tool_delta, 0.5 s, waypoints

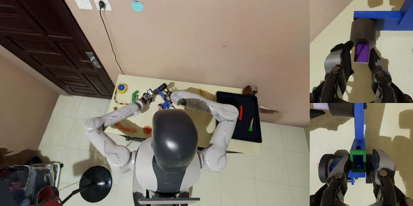R 85 1128 473, -36 84 40, 76 1 64, 32. L -36 1150 496, 54 48 69, 62 33 -71, 24. Camera 1227, -1 94 34, 100 1 0

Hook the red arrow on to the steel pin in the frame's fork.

R486511454498501502505 L499499500500500500476
